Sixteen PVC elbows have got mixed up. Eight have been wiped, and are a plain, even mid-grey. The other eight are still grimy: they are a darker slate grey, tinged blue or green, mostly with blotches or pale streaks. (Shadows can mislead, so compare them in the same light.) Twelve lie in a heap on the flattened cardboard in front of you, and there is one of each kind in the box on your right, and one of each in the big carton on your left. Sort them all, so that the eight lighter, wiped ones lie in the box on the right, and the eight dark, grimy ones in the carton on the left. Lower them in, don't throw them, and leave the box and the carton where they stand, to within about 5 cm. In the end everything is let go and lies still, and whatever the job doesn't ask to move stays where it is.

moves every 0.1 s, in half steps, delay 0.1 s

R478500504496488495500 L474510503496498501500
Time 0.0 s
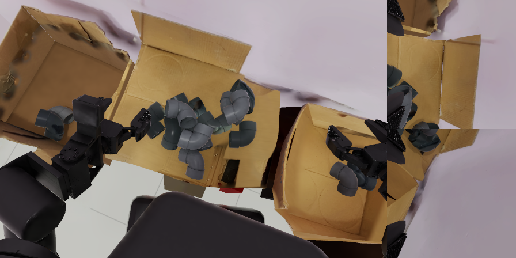C576 R594659293489558581599498514083e580645173 L456658307524558578596500471082e416648194

R455502510495476489500 L448520506490498501500
R446502513494472485500 L432528509488496501500
R447506511492472486500 L431528513488494503500e450482514
R451506510492470488500 L434534510486496502500e442476516
R453510509492470488500 L434532510486496502500
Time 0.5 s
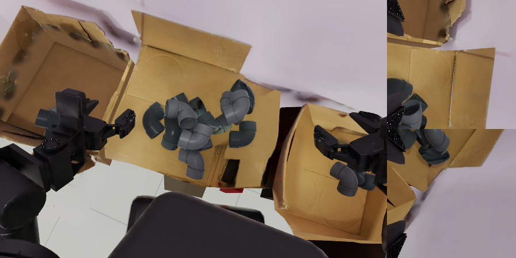C576 R585660295481563575594490532083e590642175 L446664308522565573596498473082e411646196

R455512510492472486500 L436532509486496502500
R455512510492472488500 L438532509488496501500e450472514
R457512508492472488500 L436532509486496502500e441464512
R457514508494472485500 L435538506484496502500
R457514508494470485500 L436534508486496502500
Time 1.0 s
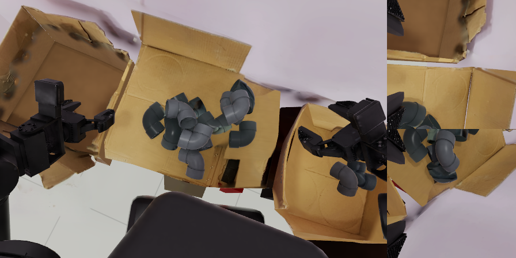C576 R572663298471572563579481558083e605633185 L428674310519575564597496476082e398639201

R458514507492470488500 L438532507486496502500
R461514509492472488500 L436532509485496504500e448456523
R461514509492472486500 L438532509484496502500e442448524
R459514509492472486500e535458565 L437536505484496502500
R461512509492472488500 L439538505484496502500
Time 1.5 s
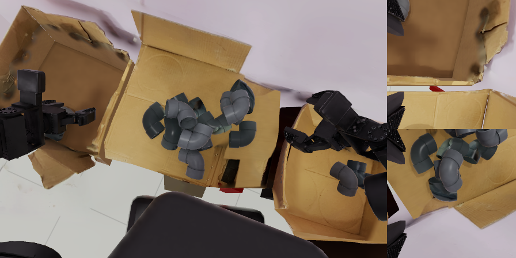C576 R562666300465580549559478578083e615625198 L412682312516583553598494480082e387630207

R463512510494472485500 L440534508484496502500
R463514510494472485500 L440532508484496502500e457446533
R461514509492470486500 L440534508484496502500e457438533
R463514508492472486500 L437538503484496502500
R463514510494472485500 L440536502484496502500
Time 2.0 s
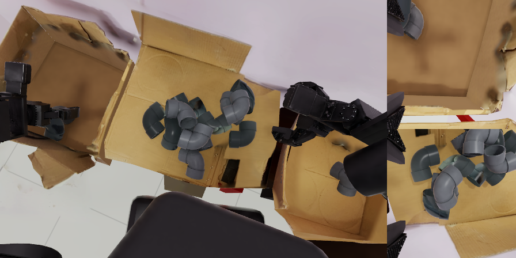C576 R553669302465586536537477590083e619617214 L398690314513589543598493484082e379620214

R459516509494470487500 L438532507484496502500
R459518509492472488500 L439532511486496502500e484460548
R461518509492472486500 L437532511487496504500e489464549
R459516509494472485500 L440534506486496502500
R459518509494472485500 L440532508486496502500
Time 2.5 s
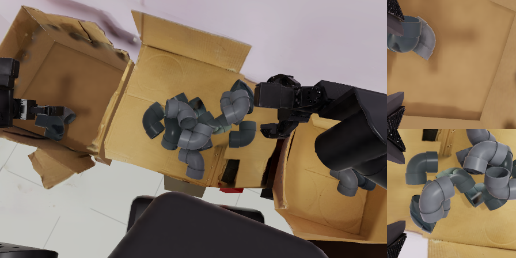C576 R542673304469593521507481598083e614614231 L381701315511595529599492489082e375611226

R461518509492474488500 L444528509488498503500
R469514509495480489500 L453522511490498503500
R477512508495484491500 L463518508492498502500
R487508504496490495500 L483508507
R489506505499492496500 L487508506498498499500
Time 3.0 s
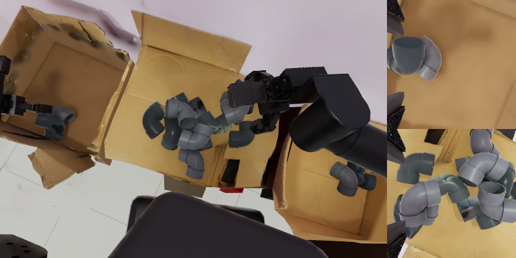C576 R533677306475596511487486598083e608613242 L369707316508598520599493491082e378610236

R485506504499490496500 L482510503
R484506502497492497500 L480510503496498501500
R488506503497494497500 L487508504
R491504505499494496500 L493506504
R492504502499494496500 L490506503
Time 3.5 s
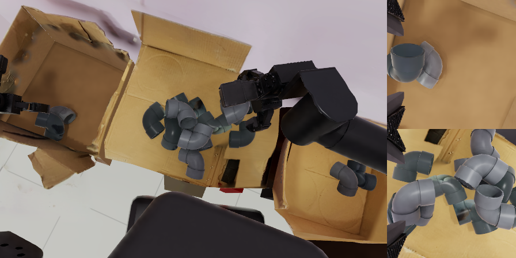C576 R530678307477597507479488597083e604613246 L365710317508598518599493493082e380611240

R492504502499494496500 L490506503498500501500
R490504503 L490506503
R492502502499496498500 L493504504498500499500
R496502501 L496502501
hold
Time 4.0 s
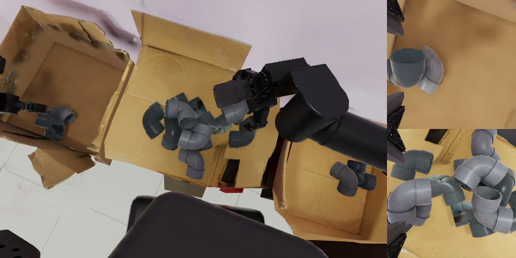C576 R528679307479598505475489596083e602613249 L362711317508598516599493493082e381611243

hold
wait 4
R492526502493498498500
R485552506488496495500
R486566502488496495500
R491568498488498495500
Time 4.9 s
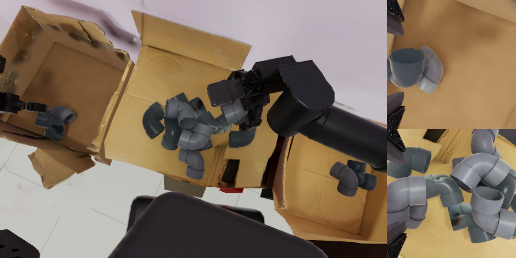C576 R526684308481598501473493596083e598614251 L363711317509598516599493493082e381611243

R493562496493500498500
R493554496
R496540495498500501484
R496528495498500501484
R499514498500500500460
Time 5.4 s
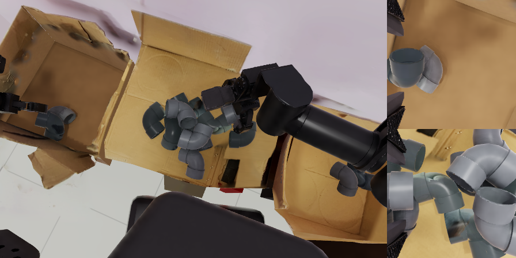C576 R524698307482598496472499596081e593619252 L363711317509598516599493493082e381611243

R499506498500500500460
R500502500500500500460
R499502498500500500460
R499502498500500500460
R500502500500500500460
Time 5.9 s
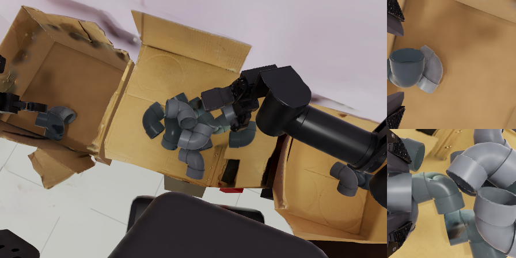C576 R524699307483598496471499596058e593619252 L363711317509598516599493493082e381611242

R500486500 L528496494502506501500
R499470498 L555492489504512501500
R506454500 L566490484504516499495
R513448503 L560488483504518501495
R525448499502504501490 L560484485504518501494
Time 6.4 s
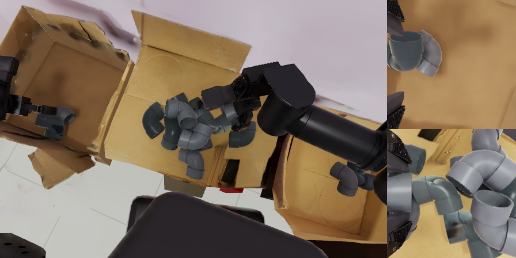C576 R525694306483598495471499596058e595617252 L374709316510598518598493484081e378611237

R532450495504506501490 L562484485504516501500
R536456494504506501490 L562484485504518501500
R534460495503504503490 L562484483504518501500
R534466495503506503490 L560482485507518502500
R533468493504506501490 L563482487506518500500
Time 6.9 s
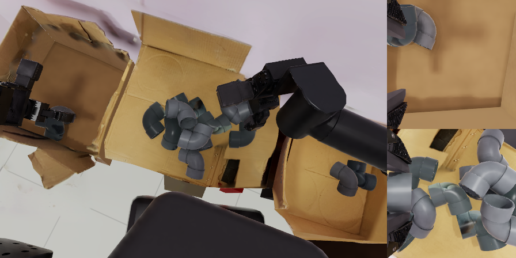C576 R533683305482598499476497597058e603613248 L390705312512597521595495468076e375609231

R532472489502506501490 L563484487504520501500
R535474490 L563484487506520500500
R537478492502506501490 L563482487506520500500
R535480492504506501490 L562484485504518501500
R537482490505506503490 L563482487506518500500
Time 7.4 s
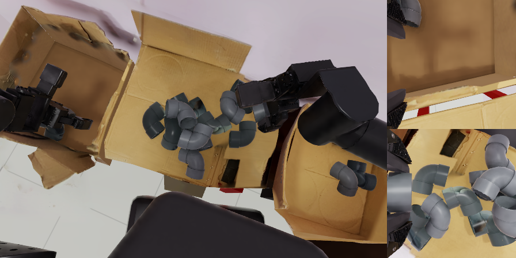C576 R542678302481598502481494598058e610609241 L407700309515596524588498452076e374607228

R537484490503506503490 L567482486506520500500
R539486491502506501490 L565482486507522502500
R539488491504506501490 L565482488507522502500
R541490491504506501490 L565482488506520500500
R541492491502506501490 L566482490506520500500
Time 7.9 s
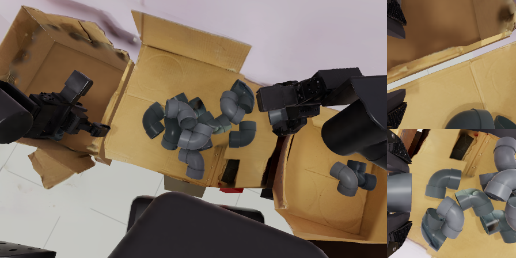C576 R551675300480598505486492599058e617607234 L422696306518595526579502438076e374608228

R539496491502506501490 L566482490506520500500
R541498491504506501490 L568482489506522500500
R540498489505506503490 L566482490508522500500e507504519
R541498491503506503490 L566482490508520500500e508504521
R541502491502506501490 L565484488507520502500
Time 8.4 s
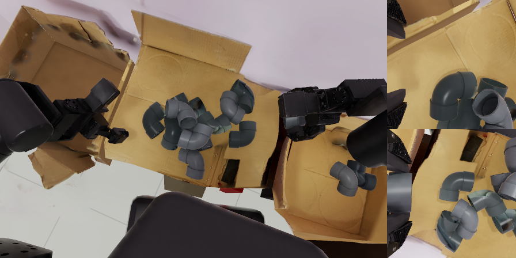C576 R562675297478597509492489599058e623602223 L441691303524593528565507424076e377611232

R541504491504506501490 L567482488506522500500
R541508491504506501490 L570482491506522500500
R541508491502506501490 L566484490506520500500
R541512491502506501490 L570482489508520500500e520508534
R542514493504508499490 L567484488508522500500e519504538
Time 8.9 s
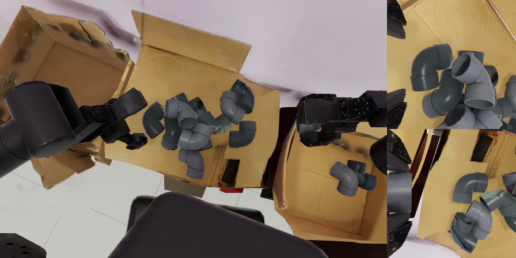C576 R572677294477596513497486599058e627597214 L458688300528592529549512414076e382616238

R537520490502508499490 L568484489506522500500
R535522490502506501490 L568486489506520500500
R535524492502506501490 L570486489506520500500
R533526493502506501490 L569488487506520500500e532502547
R527530492502506501490 L569488487506520500500e532496549
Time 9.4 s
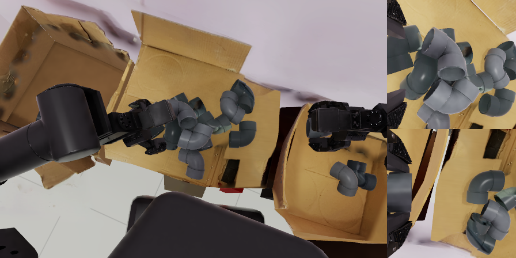C576 R580683292477596517503483598058e629593208 L475684296533590528533517407076e389620247

R529534492502506499490 L566490490507520502500
R525536491502506499490 L568494489506520500500
R523538492502506501490 L568494489506520500500
R521538492501506502490 L567498488506520500500
R521538492500506500490 L567500488506520500500e542488546
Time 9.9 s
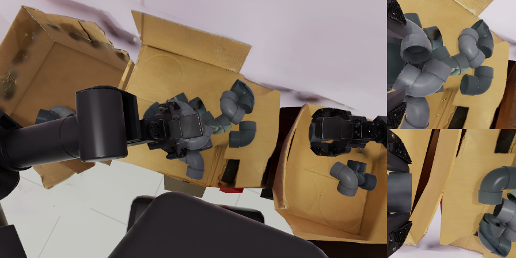C576 R586692291477595521508480598058e629593206 L493682293537589527516523404076e400621259

R517538495502506501490 L565508488506518500500e543484548
R513540494502506501490 L564510491507518502500
R517542493502506501490 L563518487505518503500
R512540492502504501490 L563524489504518501500
R514536492500506500490 L553528489504516501500
